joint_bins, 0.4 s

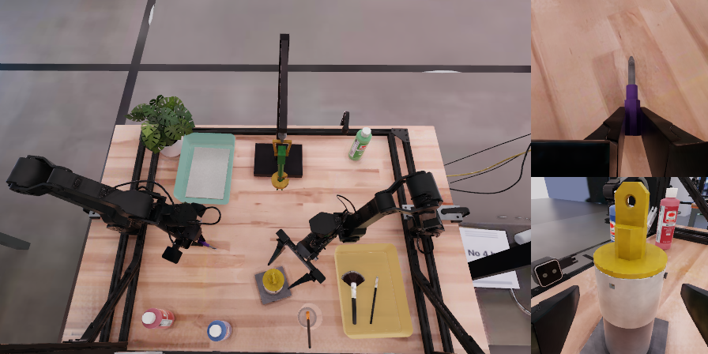R joints 9 117 39 65 -32 -6, -159 -19 103, -65 74 -18, 75 66 0, 79. L joints -8 62 20 -18 7 13, -59 225 53, -19 -49 -85, -92 39 -2, 12. Camera -296 12 1025, 43 2 -90, 1 -100 -1

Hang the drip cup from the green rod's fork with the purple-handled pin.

131 133 135 127 131 129 255 128 128 128 128 128 128 0
